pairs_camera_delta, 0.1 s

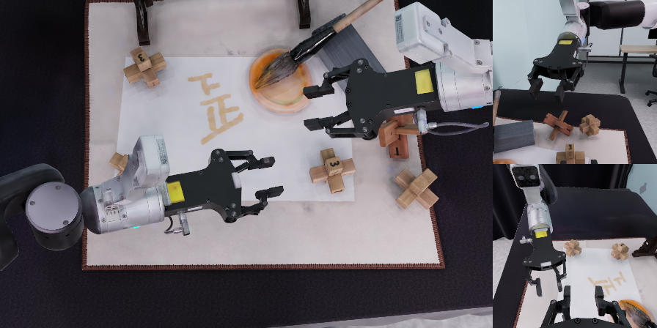R 83 -66 701, -91 13 40, 0 -95 30, 32. L 25 18 762, 94 -17 28, 26 92 -31, 32. Camera 860, -2 -31 -95

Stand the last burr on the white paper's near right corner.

R: position x=+0 y=+0 z=+0 rotation rx=+0.0 ry=+0.0 rz=-0.1 grip=+1 | L: position x=-3 y=-1 z=-3 rotation rx=+0.1 ry=-0.1 rz=-0.1
